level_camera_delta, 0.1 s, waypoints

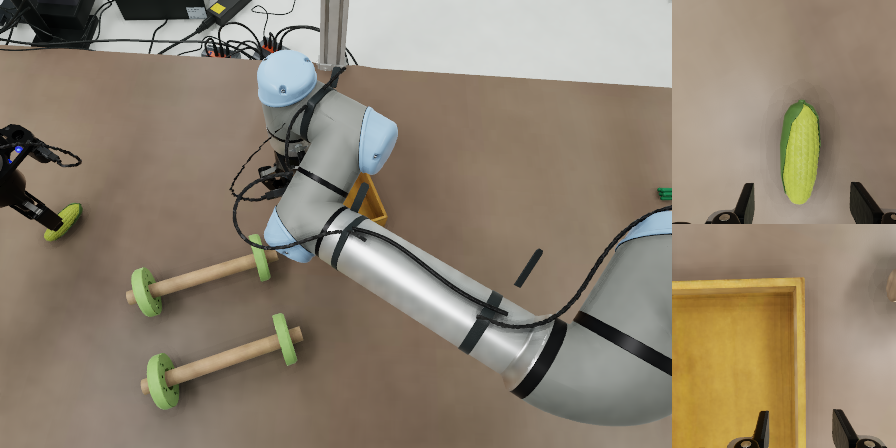R -38 741 389, 0 100 0, -95 0 -32, 46. L -521 767 332, 0 100 0, 86 0 -51, 67. Camera 834, 4 92 39, 100 -4 0

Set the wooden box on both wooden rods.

R496503508500501500499 L500501501501501500501
